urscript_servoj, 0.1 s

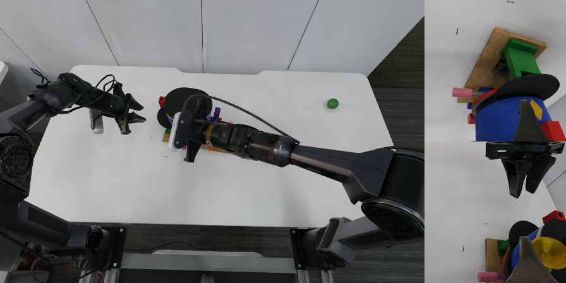R joints 54 97 -60 -29 -2 -9, 288 89 250, 46 71 -53, 86 -21 47, 32. L joints 5 100 -63 -40 49 -74, 374 227 179, 26 -47 -84, 95 28 13, 37. Camera -12 3 765, 44 -2 -90, 0 -100 2
servoj([0.9340, 1.6990, -1.0480, -0.5053, -0.0292, -0.1627]) # right
rq_move(173) # right
servoj([0.0818, 1.7443, -1.1072, -0.7037, 0.8624, -1.2979]) # left
rq_move(159) # left

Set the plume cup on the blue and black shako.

servoj([0.9120, 1.7405, -1.1453, -0.5681, -0.0998, 0.0306]) # right
rq_move(255) # right
servoj([0.1087, 1.7522, -1.0736, -0.7903, 0.8852, -1.3506]) # left
rq_move(161) # left
